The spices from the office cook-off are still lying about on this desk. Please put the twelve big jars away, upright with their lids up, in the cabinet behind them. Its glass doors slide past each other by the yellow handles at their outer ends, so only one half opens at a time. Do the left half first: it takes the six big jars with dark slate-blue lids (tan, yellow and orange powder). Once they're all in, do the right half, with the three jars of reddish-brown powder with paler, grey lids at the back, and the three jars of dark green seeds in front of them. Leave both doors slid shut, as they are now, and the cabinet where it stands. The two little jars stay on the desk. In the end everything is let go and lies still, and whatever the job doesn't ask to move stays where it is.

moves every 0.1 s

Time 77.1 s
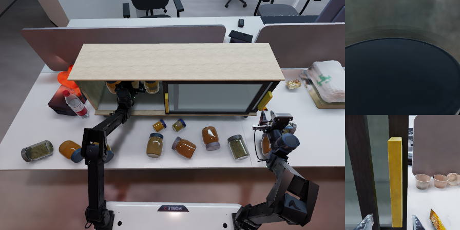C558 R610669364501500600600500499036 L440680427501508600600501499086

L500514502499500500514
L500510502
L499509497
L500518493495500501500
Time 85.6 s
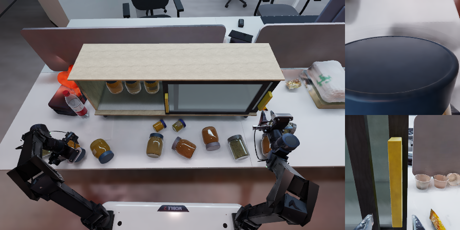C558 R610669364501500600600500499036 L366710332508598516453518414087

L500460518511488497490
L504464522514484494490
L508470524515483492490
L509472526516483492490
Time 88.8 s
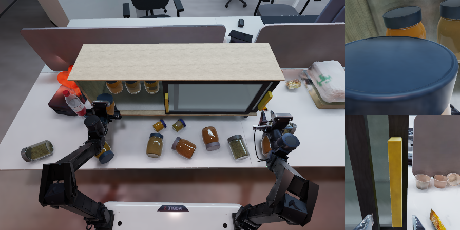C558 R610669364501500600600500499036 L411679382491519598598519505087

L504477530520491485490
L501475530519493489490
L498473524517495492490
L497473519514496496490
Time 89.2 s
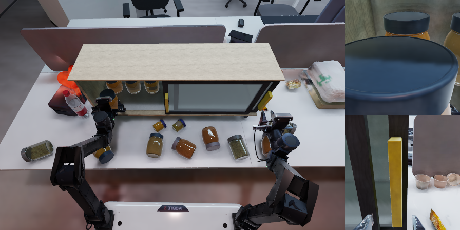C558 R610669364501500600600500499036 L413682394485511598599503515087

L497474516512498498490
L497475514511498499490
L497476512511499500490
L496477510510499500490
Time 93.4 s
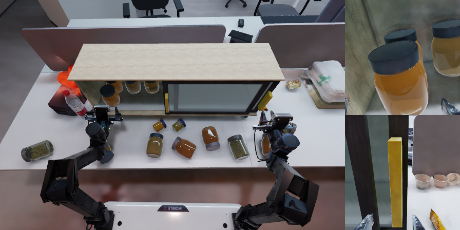C558 R610669364501500600600500499036 L414675379495502600596526505088

L504535481480511520500
L504535481480511519500
L503535480481511519500
L503535480481511519500
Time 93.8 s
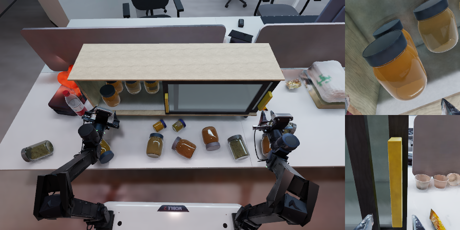C558 R610669364501500600600500499036 L414675374503511599588547492088

L502535479481511519500
L503534479481511518500
L503534478481511518500
L502533478481512518500
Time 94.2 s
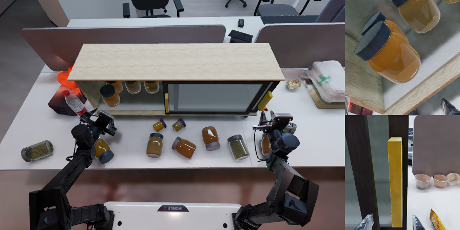C558 R610669364501500600600500499036 L413676367510525596569567475088

L502532478481512517500
L502532477481512517500
L502532475481513517500
L502531474482513516500
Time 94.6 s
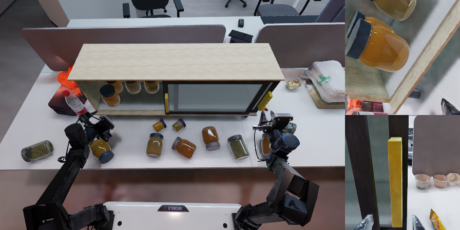C558 R610669364501500600600500499036 L412678362514539591547578459088

L503531473482513516500
L502530473482513516500
L502530472481514515500
L502530471481514515500
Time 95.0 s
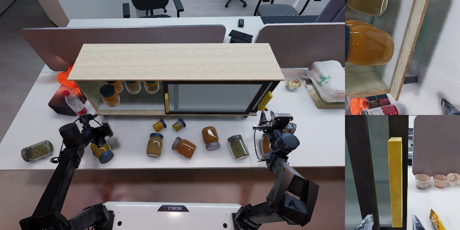C558 R610669364501500600600500499036 L411679356515550585524582448088

L502530470481514514500
L502529470482514514500
L502528469482515514500
L501527469481515514500
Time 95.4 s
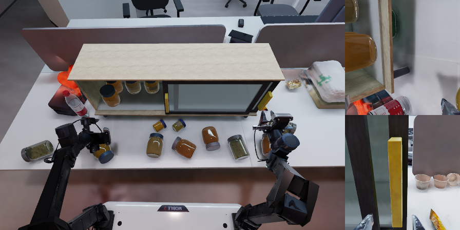C558 R610669364501500600600500499036 L410680349515564576494577436088

L500528468481514513500
L501529467481514513500
L501529467481515513500
L500528467481515513500
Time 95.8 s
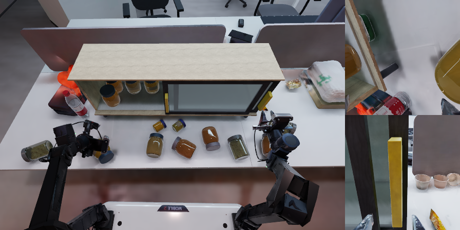C558 R610669364501500600600500499036 L408683342511575566467565432088

L499529466481515512500
L500530465480515512500
L500529466481515511500
L501528468482513509500
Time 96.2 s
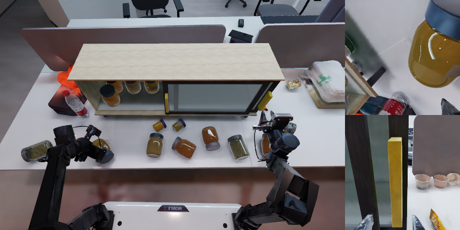C558 R610669364501500600600500499036 L405687335505583555444548432088

L503525472484511506500
L503524474485509504500
L504523475485507503500
L504523475485507502500
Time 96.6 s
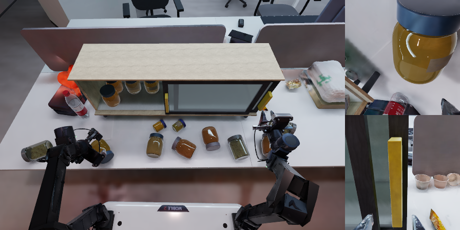C558 R610669364501500600600500499036 L404688332501586550435539435088

L505523475485507501500
L505523475485506501500
L506522477486504500500
L506522478487504499500
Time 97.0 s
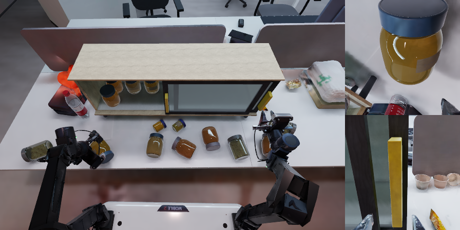C558 R610669364501500600600500499036 L403690330498589547428531438088

L507521478487504498500
L507520479488503497500
L507519480488501496500
L508519481488501496500
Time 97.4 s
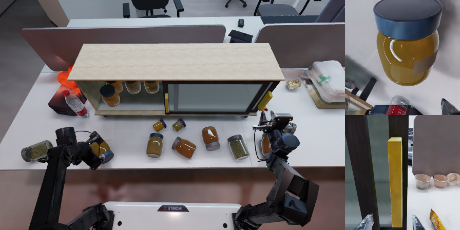C558 R610669364501500600600500499036 L403690329498589546426530439088

L508519481489501496500
L507519482489501496500
L506514486491500497500
L504508491494500498500
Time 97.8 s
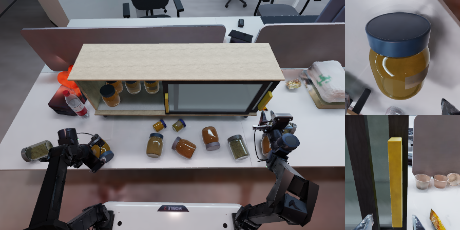C558 R610669364501500600600500499036 L404694326500592539427527437088

L503505494497500498500
L501503497
L501501498
L501500499
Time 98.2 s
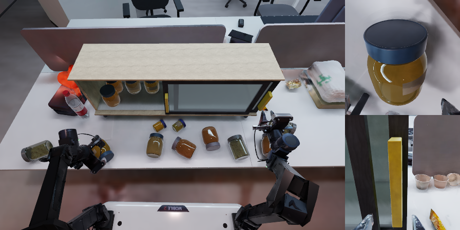C558 R610669364501500600600500499036 L404695325501593537427526437088

hold
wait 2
L500512506500499500500
L500524511500498500500
L499531515
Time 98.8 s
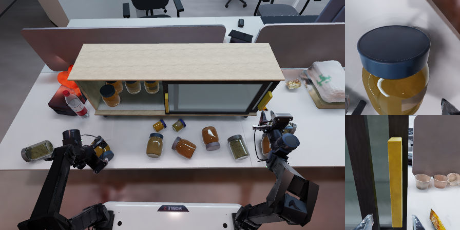C558 R610669364501500600600500499036 L405701326502593535428526436088

L498530517
L498527516
L498523515
L498518513
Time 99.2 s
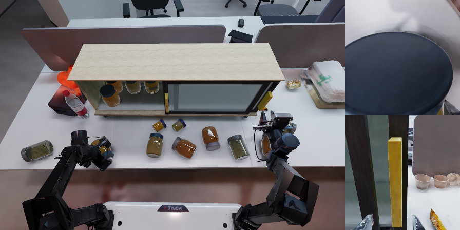C558 R610669364501500600600500499036 L405712331502593536428526436088

L498515510
L498508507501499501476
L498504504501499501476
L498501503501499501479
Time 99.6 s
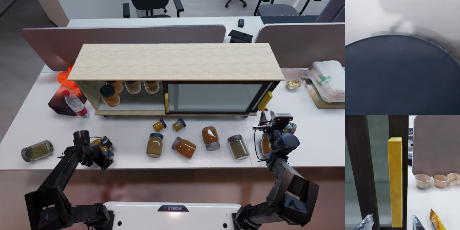C558 R610669364501500600600500499036 L405715333502593537428527436086

L498499502501499501479
L498491502500499501479
L498483501
L503471506502497498490
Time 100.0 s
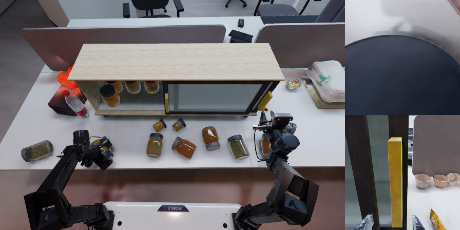C558 R610669364501500600600500499036 L405713331502594533429525434086

L507460513506494495490
L515462518508490490490
L521469519507487485490
L524474520507485482490
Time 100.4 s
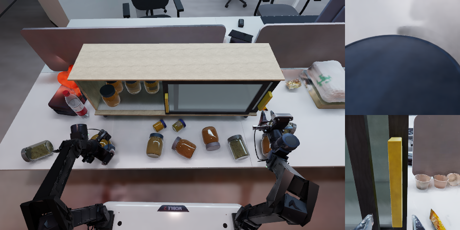C558 R610669364501500600600500499036 L411702335510592538442536427086

L524475521507484482490
L523477522507485482490
L523476523508485482490
L523476525509485482490
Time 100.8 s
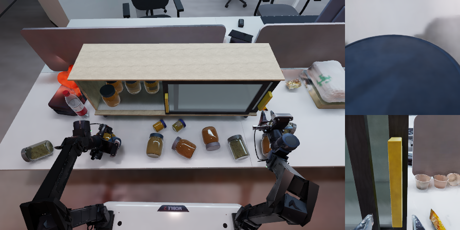C558 R610669364501500600600500499036 L419697340520588544466548419086

L524475526509486482490
L524474527509486481490
L523473527509486481490
L523473527509486480490
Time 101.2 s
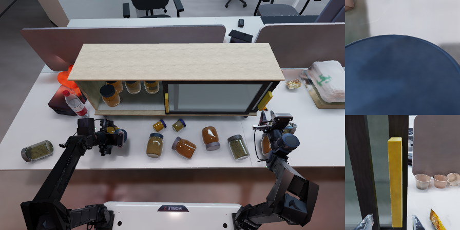C558 R610669364501500600600500499036 L426693346527582551489555417086

L524472527509487480490
L524472528509488480490
L524472527509488479490
L523471527509488479490
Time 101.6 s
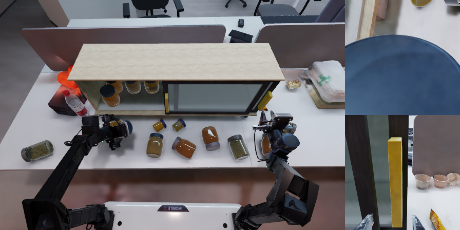C558 R610669364501500600600500499036 L434688353535571561520558421086

L523470526509488478490
L523470526508488478490
L523470526508489478490
L522469527508489478490
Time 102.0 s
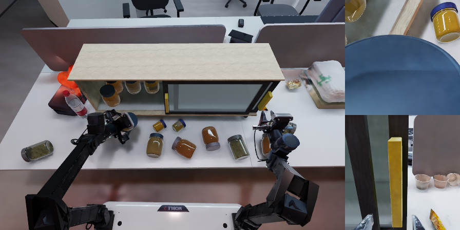C558 R610669364501500600600500499036 L441684359540562567543552426086

L521468527508489478490
L521467528508489478490
L520465529508489478490
L520464531509489478490
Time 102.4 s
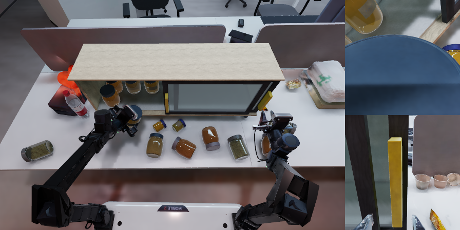C558 R610669364501500600600500499036 L449680367544551574567536435086

L520463532509488478490
L520465534509489478490
L520466535509489477490
L520471538509489478490
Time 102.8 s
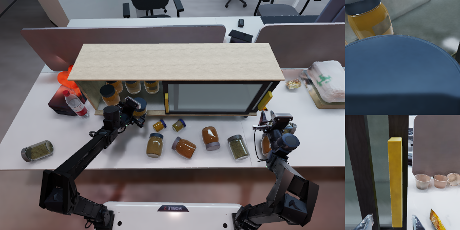C558 R610669364501500600600500499036 L456678375544542579581520445086

L521474539509489478490
L520477540509491482490
L517478538509494487490
L514476533510495490490
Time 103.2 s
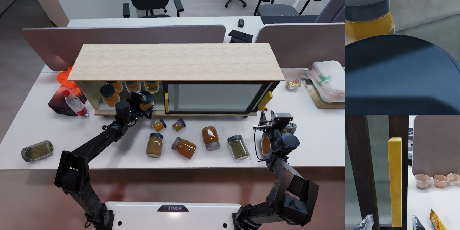C558 R610669364501500600600500499036 L463682388542536583589504454086

L511475528510496491490
L510474524510498494490
L508474520510498496490
L506476517510499497490
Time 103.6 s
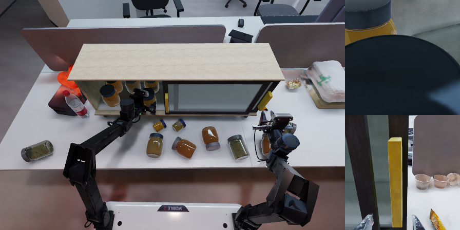C558 R610669364501500600600500499036 L467683395541534585590500456086

L506476515510499497490
L505477514509499497490
L505478512508499497490
L505479512508499497490
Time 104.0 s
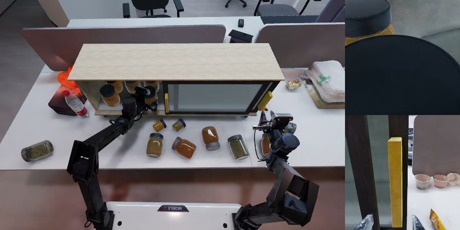C558 R610669364501500600600500499036 L468683398541532585590500456086

L504480511508499497490
L504480509507499498490
L503480508507499498490
L502480506507499498490
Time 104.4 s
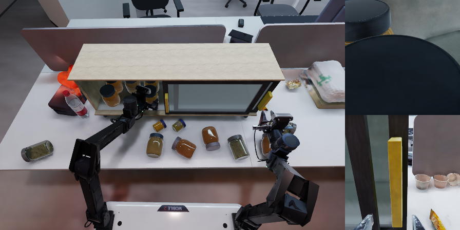C558 R610669364501500600600500499036 L469683400542531586590500456086

L501480505507500498490
L501480505506500498490
L501480505506499498490
L501480505507499498490
L501481504506499498490
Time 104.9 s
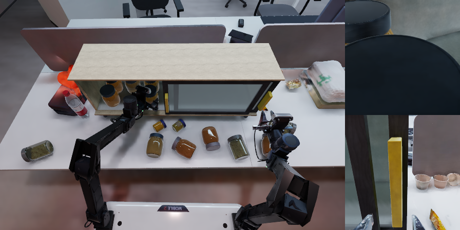C558 R610669364501500600600500499036 L469682401541530586590500456086

L501482504506500498490
L501487503504500499490
L500492501
L500496500
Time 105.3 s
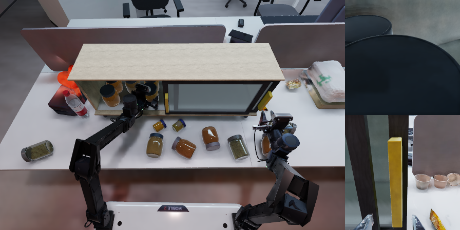C558 R610669364501500600600500499036 L469679402542527587590501457086

L500497500
L500497500
L500498500
L500498500
L500498500
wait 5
L501506501
L502512503
L501516502500500500504
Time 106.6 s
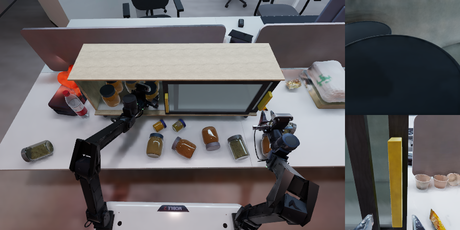C558 R610669364501500600600500499036 L470678402542524588590502457086

L500522501
L500518500498500500514
L500514500
L497511496
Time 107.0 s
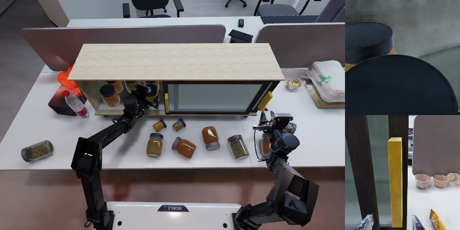C558 R610669364501500600600500499036 L470678403542519589590502457088

L496517491494500501500
L492522482492500502500
L488523476491500502500
L485521469490500503500
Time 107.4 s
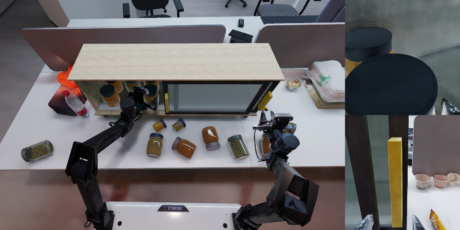C558 R610669364501500600600500499036 L467675397542518589590502457088

L484519465489499503500
L490525461482498505500
L496533460474497506500
L501540461469496508500
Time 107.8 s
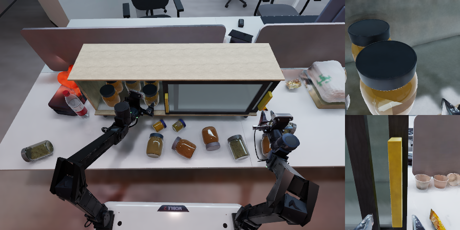C558 R610669364501500600600500499036 L465672384540530587591500458088

L501545462467495508500
L501545463467494509500
L501542463468494509500
L501541462468494509500
